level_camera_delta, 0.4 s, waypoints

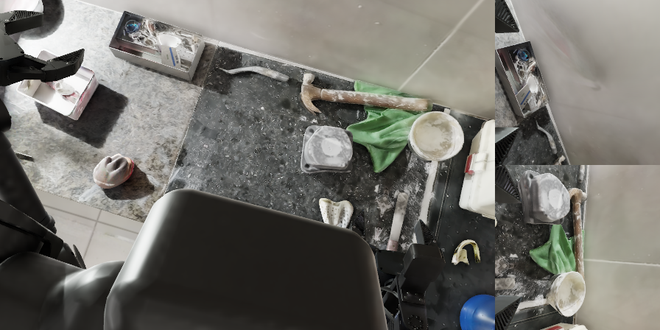R 273 817 79, 15 57 81, 98 -1 -18, 103. L -324 700 391, 55 58 59, 74 -3 -67, 103. Camera 977, 0 98 21, 100 0 0

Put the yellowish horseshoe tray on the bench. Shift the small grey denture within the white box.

R522510493487488486500 L485519501501510520490
